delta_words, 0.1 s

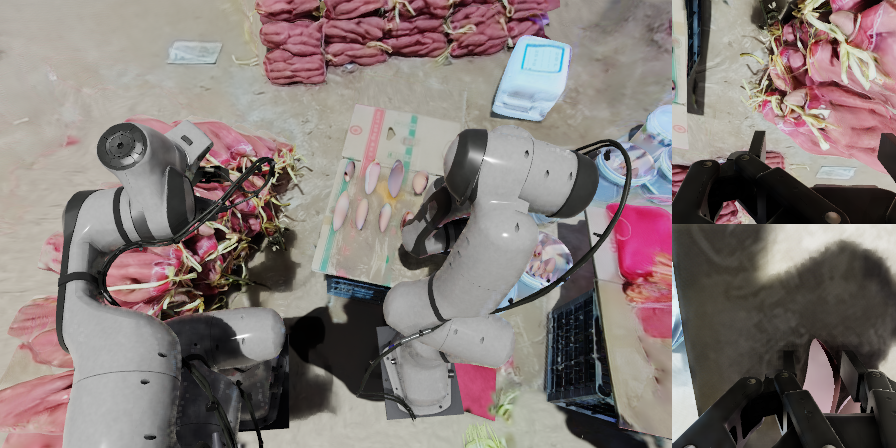R 274 1125 528, -1 100 0, -98 -1 22, 42. L -307 710 493, -4 89 45, -100 -2 -6, 89. Camera 1138, 0 88 47, 100 0 0

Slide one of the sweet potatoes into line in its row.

R down 1 away 13 cw 1 tipright 1 open 1
